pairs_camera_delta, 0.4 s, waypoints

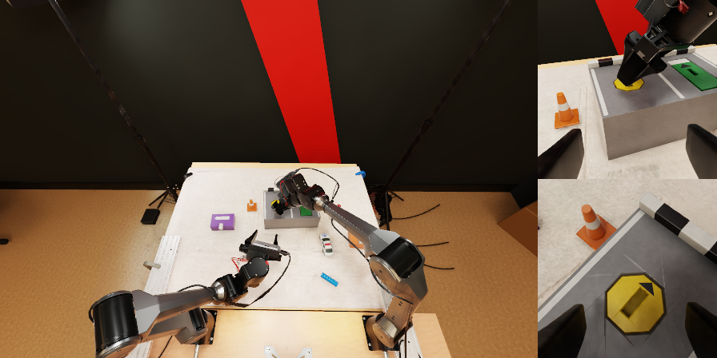R 47 99 892, -41 20 89, 71 -54 44, 67. L -11 206 770, 25 -57 78, 97 17 -19, 68. Camera 876, -3 -63 -77

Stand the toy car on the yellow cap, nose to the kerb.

R: position x=+129 y=+89 z=-75 rotation rx=-6.0 ry=+19.3 rz=+16.6 grip=+1 | L: position x=+0 y=+0 z=+0 rotation rx=-0.1 ry=+0.0 rz=+0.0 grip=+1
